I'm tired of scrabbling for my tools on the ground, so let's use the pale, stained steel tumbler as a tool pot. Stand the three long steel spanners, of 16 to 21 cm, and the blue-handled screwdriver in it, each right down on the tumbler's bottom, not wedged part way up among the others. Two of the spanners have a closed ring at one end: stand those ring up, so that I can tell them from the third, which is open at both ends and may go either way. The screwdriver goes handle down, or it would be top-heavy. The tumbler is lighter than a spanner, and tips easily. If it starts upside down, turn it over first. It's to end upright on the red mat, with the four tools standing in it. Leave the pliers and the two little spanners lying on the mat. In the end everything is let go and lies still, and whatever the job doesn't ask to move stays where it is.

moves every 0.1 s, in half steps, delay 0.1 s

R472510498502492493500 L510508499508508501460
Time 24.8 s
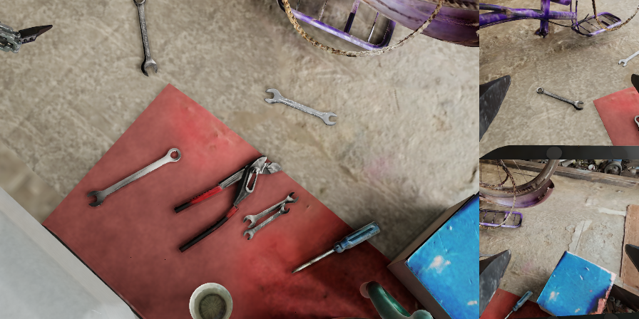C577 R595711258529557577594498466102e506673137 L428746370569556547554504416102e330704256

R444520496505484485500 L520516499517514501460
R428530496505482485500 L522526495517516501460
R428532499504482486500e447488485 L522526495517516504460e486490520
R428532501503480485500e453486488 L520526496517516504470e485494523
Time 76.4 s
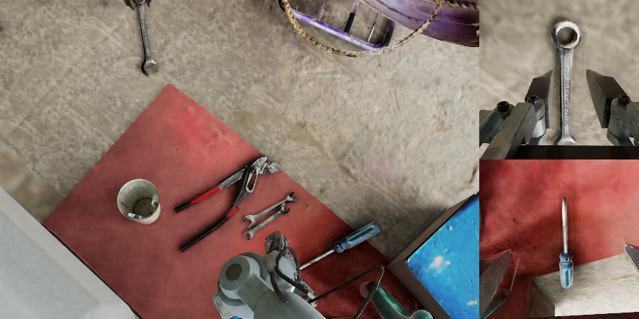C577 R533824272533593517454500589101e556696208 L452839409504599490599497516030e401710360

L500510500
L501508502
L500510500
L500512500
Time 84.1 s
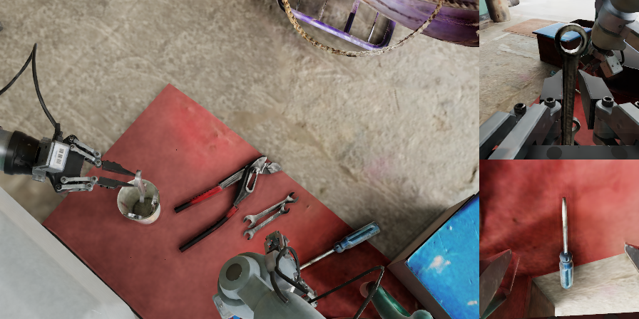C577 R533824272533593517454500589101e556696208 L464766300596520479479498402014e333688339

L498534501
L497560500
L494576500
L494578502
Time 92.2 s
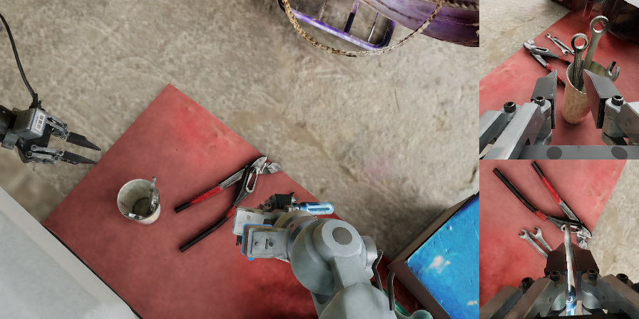C577 R509789297470588538518466592006e553690187 L444788316587544478483485403024e325682332

R419432550512518529495
R415432549510518531495
R413432546510518531495
R413432543512518529495
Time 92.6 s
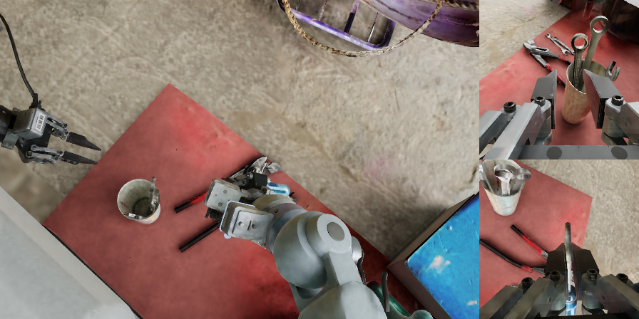C577 R494778306460578548537466587006e550694186 L444788316587544478483485403024e325682332

R411432537510518531495e478536493
R411434531510520531495e472542489
R414434526510520531495
R415436518509518532495
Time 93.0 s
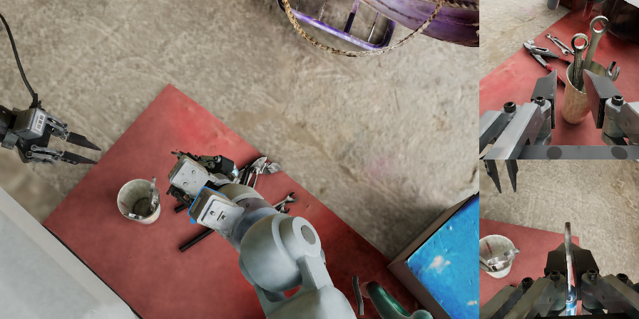C577 R476763314452562562559471575006e546701185 L444788316587544478483485403024e325682332

R423436508509520532495
R428438501508520530495
R436442487506520529495
R443442480508522530495
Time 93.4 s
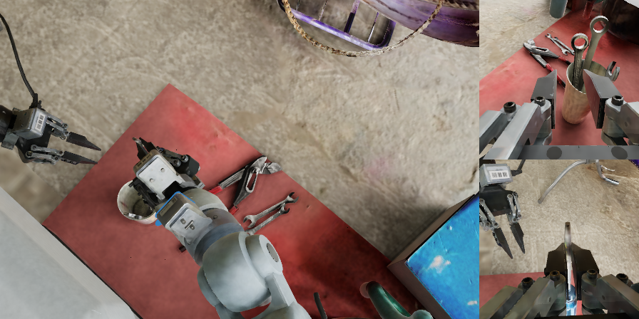C577 R463752315451548573575482563006e540705179 L444788316587544478483485403024e325682332

R455448462505522530495e465490438
R467452452503522531495e467476431
R479496454502520524495
R489540459500514516495
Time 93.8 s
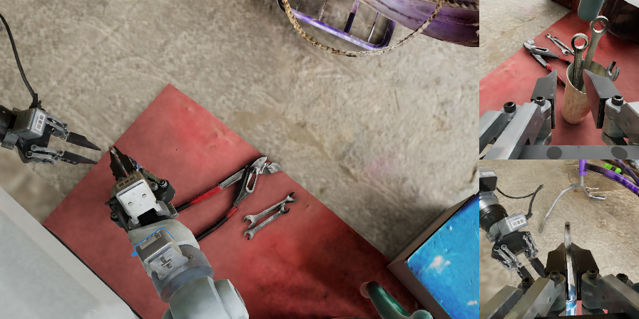C577 R457744308455535582587496549006e535703169 L444788316587544478483485403024e325682332

R494552468499508511495
R498548483498504504495
R499542493
R499532498
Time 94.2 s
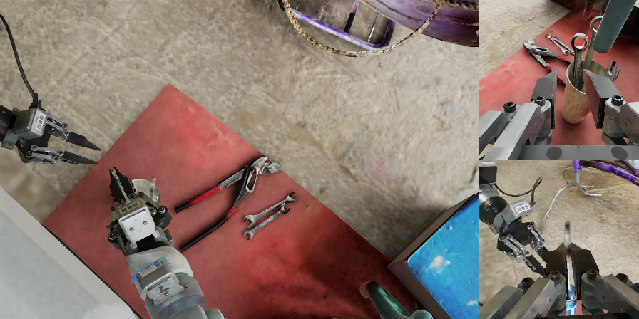C577 R456754304457534584589500546006e532702166 L444788316587544478483485403024e325682332

R498526501
R498520501
R497514500
R497512500
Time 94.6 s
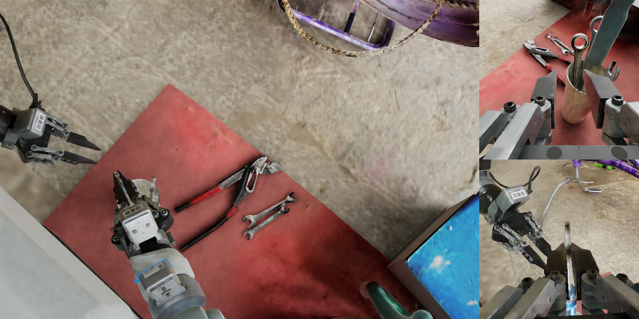C577 R456759304457534584589500545006e531704166 L444788316587544478483485403024e325682332

R497510500
R497512500e488508495
R497512500e488510495
R498504501
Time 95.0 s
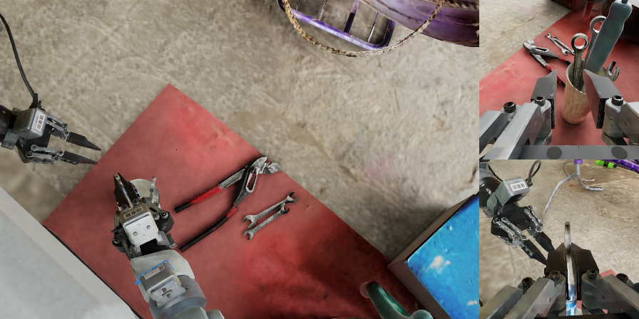C577 R456762304457534584589500546006e530706166 L444788316587544478483485403024e325682332

hold
R500494503
R500496503
R498496501
R498496501
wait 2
R495500504499502498507
R490502506496502495500
